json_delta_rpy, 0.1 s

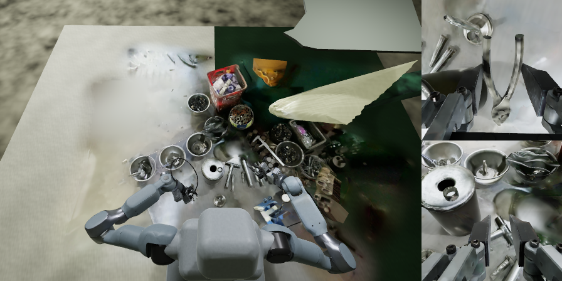R 416 -233 362, 54 57 -62, 73 -68 1, 21. L 249 139 253, -10 -44 -89, -45 82 -36, 39. Camera 60 46 1557, 41 -1 -91, -1 -100 1

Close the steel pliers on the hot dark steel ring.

{"right": {"position": {"x": 2.1, "y": 12.3, "z": 5.6}, "rotation": {"roll": 0.3, "pitch": 0.1, "yaw": 3.0}, "grip": 0.04}, "left": {"position": {"x": 8.5, "y": -10.9, "z": 17.1}, "rotation": {"roll": -2.1, "pitch": 3.0, "yaw": 3.7}, "grip": 0.00}}
